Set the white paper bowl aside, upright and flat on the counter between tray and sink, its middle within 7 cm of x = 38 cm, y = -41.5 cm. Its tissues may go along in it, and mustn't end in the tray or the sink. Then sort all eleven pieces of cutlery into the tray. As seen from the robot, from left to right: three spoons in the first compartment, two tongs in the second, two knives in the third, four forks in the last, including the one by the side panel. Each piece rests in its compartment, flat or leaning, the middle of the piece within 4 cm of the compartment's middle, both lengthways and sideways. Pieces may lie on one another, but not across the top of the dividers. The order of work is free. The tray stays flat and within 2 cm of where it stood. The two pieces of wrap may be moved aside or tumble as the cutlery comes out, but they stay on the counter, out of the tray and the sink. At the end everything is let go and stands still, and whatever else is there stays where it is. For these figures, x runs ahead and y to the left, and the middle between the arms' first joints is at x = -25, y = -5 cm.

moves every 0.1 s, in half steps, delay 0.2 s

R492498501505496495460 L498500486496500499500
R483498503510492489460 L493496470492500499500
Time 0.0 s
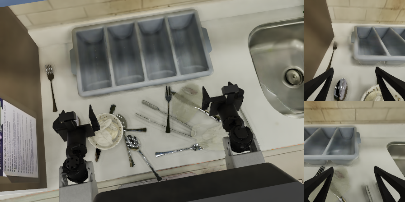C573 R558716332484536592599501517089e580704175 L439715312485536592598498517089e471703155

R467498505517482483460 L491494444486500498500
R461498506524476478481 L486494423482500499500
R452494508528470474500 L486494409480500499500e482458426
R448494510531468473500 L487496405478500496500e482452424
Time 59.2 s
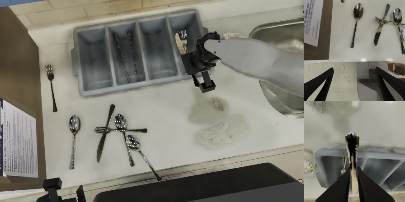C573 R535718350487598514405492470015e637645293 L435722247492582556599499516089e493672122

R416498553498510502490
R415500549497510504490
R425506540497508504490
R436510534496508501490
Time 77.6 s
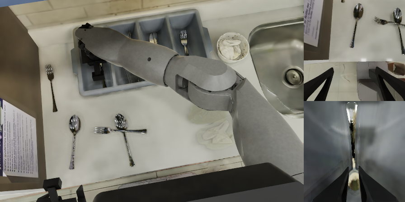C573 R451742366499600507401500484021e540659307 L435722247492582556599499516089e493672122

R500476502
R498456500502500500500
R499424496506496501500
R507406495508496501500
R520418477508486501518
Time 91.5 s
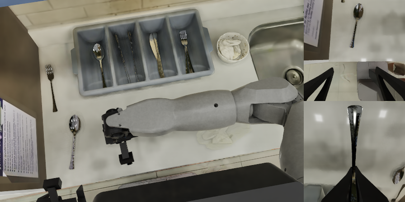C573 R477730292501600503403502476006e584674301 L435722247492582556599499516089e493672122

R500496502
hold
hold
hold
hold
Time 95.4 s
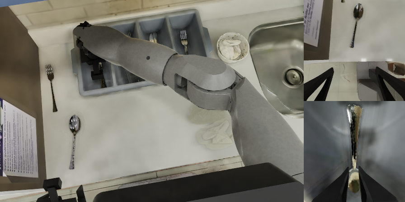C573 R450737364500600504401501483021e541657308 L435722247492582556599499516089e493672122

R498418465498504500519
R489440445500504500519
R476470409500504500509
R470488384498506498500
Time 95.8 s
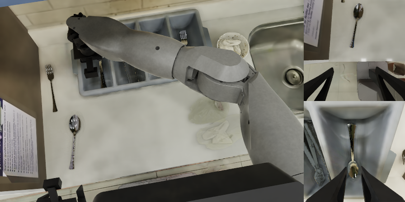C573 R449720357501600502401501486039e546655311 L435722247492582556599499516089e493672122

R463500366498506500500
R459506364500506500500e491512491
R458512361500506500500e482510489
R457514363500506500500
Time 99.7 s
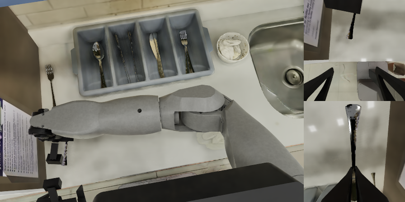C573 R429729292500600503400500504006e537673295 L435722247492582556599499516089e493672122

R501496504
R499492508
R499494506
R500496502
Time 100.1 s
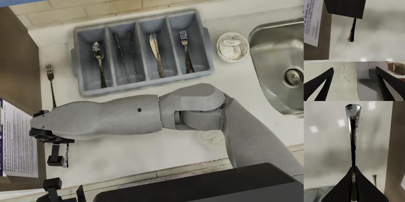C573 R429730291501600502400501504006e537672296 L435722247492582556599499516089e493672122

hold
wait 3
R506490523498498498494
R512480549498494498494
R523464593500492498494
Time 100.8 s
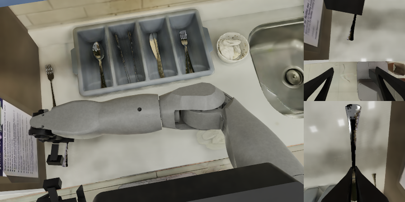C573 R429729292501600502400500503006e538671298 L435722247492582556599499516089e493672122

R535456623500492498494e531436558
R544462643500492498494e536428563
R545462659502490498494
R547478662502492498494
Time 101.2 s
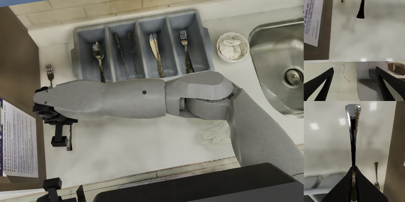C573 R433723307501600500400501497006e541665303 L435722247492582556599499516089e493672122

R544492653502492500494
R545506645500492502494e515462523
R546512641498492500494e503466519
R543512633500494500494
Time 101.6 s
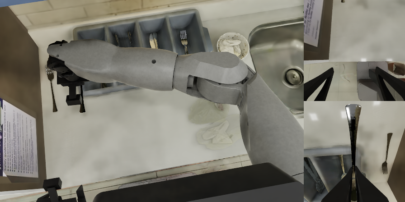C573 R442718338500600502401501490006e545655311 L435722247492582556599499516089e493672122

R534510617502496500494
R519532572
R506550537500496500494
R495572505
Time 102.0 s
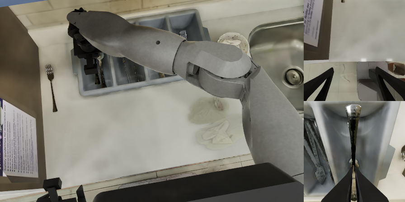C573 R451722364500600502401501487006e545651313 L435722247492582556599499516089e493672122

R496590489500498500494
R496580487
R498562488
R495532493498498500516
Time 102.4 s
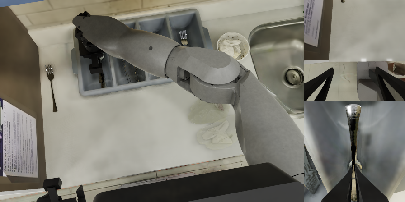C573 R452737367500600503401500485006e540654310 L435722247492582556599499516089e493672122

R494508497500498500516
R494500497500498500513
hold
hold
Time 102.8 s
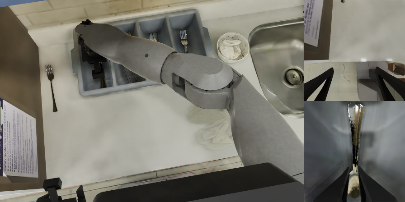C573 R452741367500600502401501485021e538656308 L435722247492582556599499516089e493672122

R496500497
hold
hold
hold
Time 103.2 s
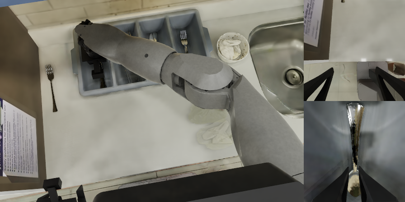C573 R451741367500600502401500485021e538656308 L435722247492582556599499516089e493672122

R500476498
R501450496498500498500
R495418493496500497500
R496402499
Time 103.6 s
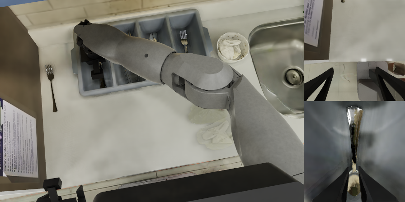C573 R450738364501600501401501483021e539655309 L435722247492582556599499516089e493672122

R475420490501502504518
R458444481505502507519
R427474462512500514510
R398492443515496521500
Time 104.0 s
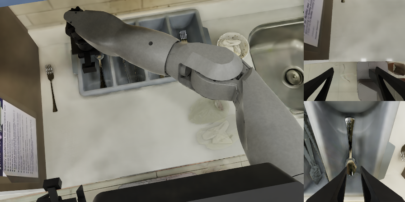C573 R447722364500600502401500484034e540650312 L435722247492582556599499516089e493672122

R376504427518494527500
R369510422520494530500
R380516426516496529500
R392518430514498529500e464542462
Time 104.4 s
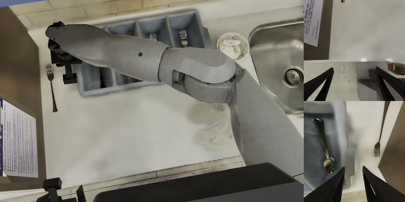C573 R426719355483598514403486482039e536651309 L435722247492582556599499516089e493672122

R423514449511498522500e473536467
R448516457506500515500
R477510480503500507500
R494502497
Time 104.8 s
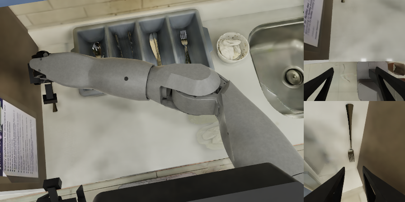C573 R405723341464591522408469477039e529657303 L435722247492582556599499516089e493672122

R501498504
R501498504
R503500505
hold
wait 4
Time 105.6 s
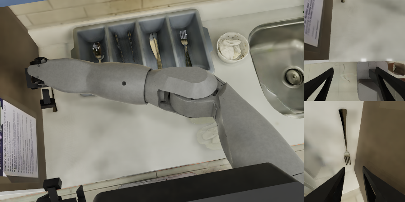C573 R404723341464590523408469477039e528658302 L435722247492582556599499516089e493672122

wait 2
R496526501498500502488
R493554505498498502488
R493578505498498502494
R489592490
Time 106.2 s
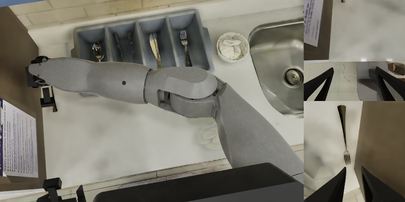C573 R404725343462590523408467478030e528659302 L435722247492582556599499516089e493672122

R488580484
R490566484e470532459
R492542489e479526468
R494528487
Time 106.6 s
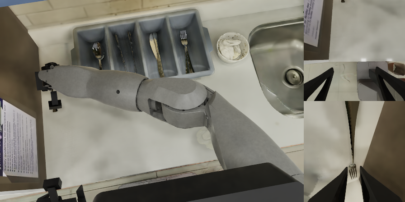C573 R404741345462590523408467477027e523663296 L435722247492582556599499516089e493672122

R496520485
R493514491
R497510493
R495508493
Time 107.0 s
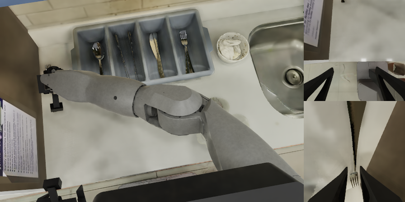C573 R403746344462590522408467477027e521666292 L435722247492582556599499516089e493672122

R497510493
R497508493
R497508491
R499508492
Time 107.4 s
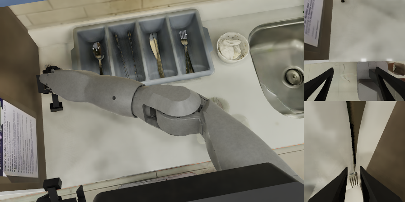C573 R403746344462590522408467477027e520666292 L435722247492582556599499516089e493672122

R499508494
R497508491
R496508489
R497508491
R497506491498498502473
R497504491498498502473
R499506492498498500488
R499506496500500500495
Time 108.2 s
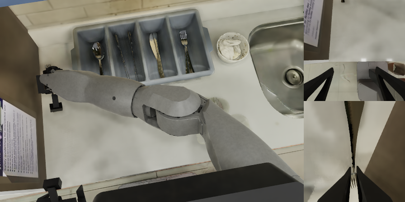C573 R403746343461590521409466477005e520666292 L435722247492582556599499516089e493672122

R499506496500500500495
R501508496498500500495
R503498496
R503488494500500500495
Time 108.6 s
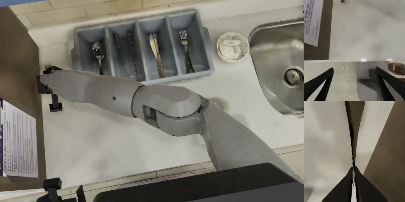C573 R402746344460589521409465477005e520666292 L435722247492582556599499516089e493672122

R501450492499498504495e534506518
R501418496499500508495e546500530
R504404501500500510495
R505400507500500510495
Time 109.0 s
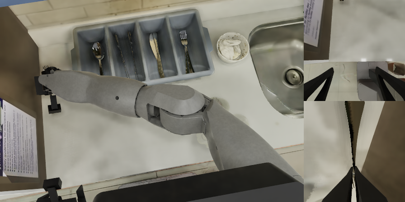C573 R402741341459589520410464476005e523667294 L435722247492582556599499516089e493672122

R501420504501500508495
R501442504
R500474500
R498490498
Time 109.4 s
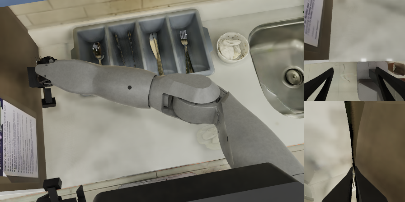C573 R403723342454587521412459477005e531665299 L435722247492582556599499516089e493672122

hold
hold
R517498505498500498495
R533496509499500496495
R567494523500502490495
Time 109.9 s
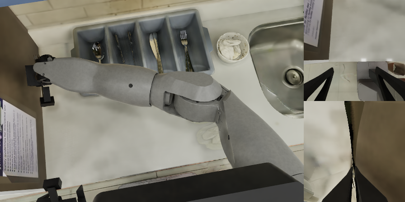C573 R403721342454587521412459477005e533664301 L435722247492582556599499516089e493672122

R592492533501502484495
R609486542503502482495
R616482547503504482495
R621484544501502482495
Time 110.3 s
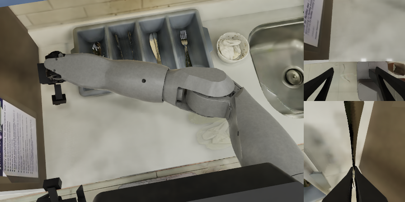C573 R419721346464591522408469478005e543664305 L435722247492582556599499516089e493672122

R623486542501502482495
R623486542501504482495
R623488542501504484495
R621488542500502486495
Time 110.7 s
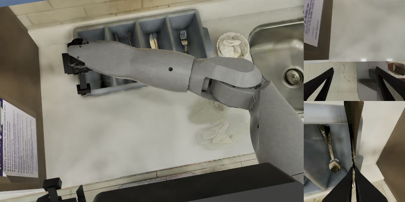C573 R440719352476594522404480480005e558661310 L435722247492582556599499516089e493672122

R621490540500502488495
R621494540500502488495e587496500
R621494538500502490495e586498496
R620498534499502492495
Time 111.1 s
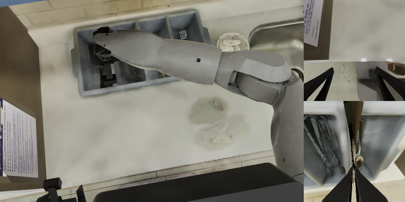C573 R467717361487597523402491482005e576658312 L435722247492582556599499516089e493672122

R624504532500502490495
R630504535500502488495
R632500536500502488496
R636498536500502488495
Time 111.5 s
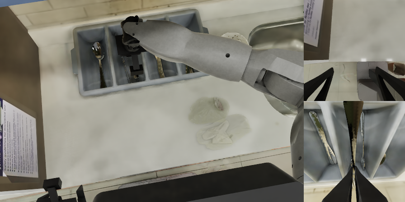C573 R487717367492597523401496483005e591657311 L435722247492582556599499516089e493672122

R639496541500502488495
R643494541500504488495
R643496541500504488495e577480474
R620502534499502492495
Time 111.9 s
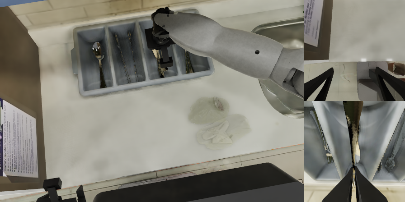C573 R518717375502597522401506485005e608652307 L435722247492582556599499516089e493672122

R597510528
R559540514499500504495
R532564503501500508495
R513586494498500510495
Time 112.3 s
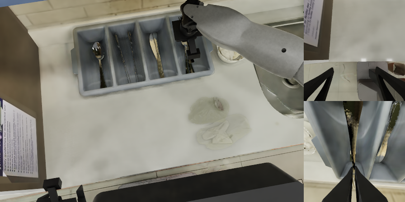C573 R536718381505597523401508486005e618650304 L435722247492582556599499516089e493672122

R506594489498498512495e502522486
R503576494499500508496e497514495
R500552498
R497518508502500500517
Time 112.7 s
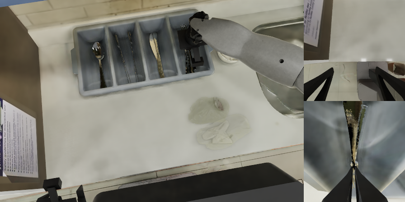C573 R539738378497598521401500485005e620654300 L435722247492582556599499516089e493672122

R489502504502500502517
R492498501500500502513
R492498501
R494498501
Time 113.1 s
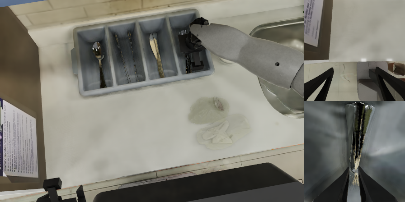C573 R540740380497597522401501486020e620656300 L435722247492582556599499516089e493672122

R492498499
R494498499
hold
hold
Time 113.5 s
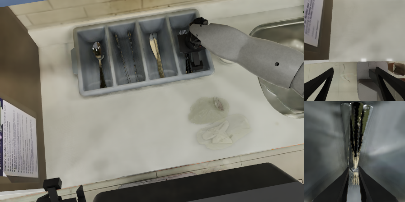C573 R539740380497597522401500485020e620656300 L435722247492582556599499516089e493672122

hold
R500476498
R501450496
R502420488
R512400486
R518416462502500498539
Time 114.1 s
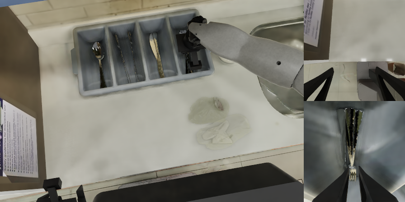C573 R537732378496598522401499485020e622653300 L435722247492582556599499516089e493672122

R519436442502500498539
R523458410500500500524
R528472389498500500505
R534476378
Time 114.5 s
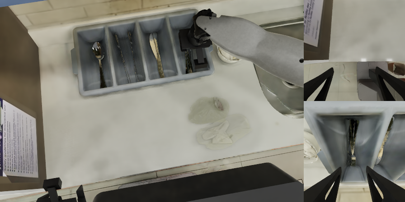C573 R539716368496597524401500485059e631647296 L435722247492582556599499516089e493672122

R535474374
R529474381
R528476391
R521484422
